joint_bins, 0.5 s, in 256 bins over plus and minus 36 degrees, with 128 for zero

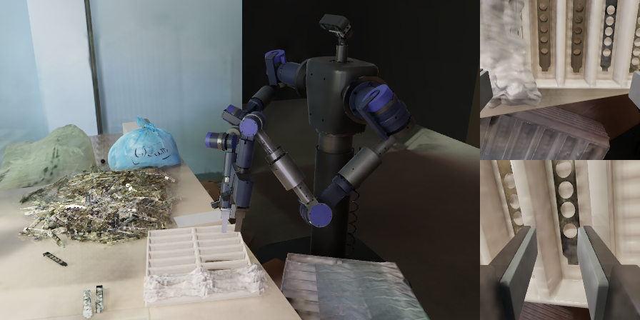R joints 165 -115 -119 -23 24 78 70, 503 201 55, 19 25 -95, -31 -90 -30, 24. L joints 41 79 -77 -98 -25 133 -26, 525 383 175, 14 -3 -99, -18 -98 0, 85. Camera 979 1676 879, -32 -88 -34, -94 34 0

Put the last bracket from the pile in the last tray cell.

130 132 129 104 117 156 127 105 128 128 128 128 128 128 128 241
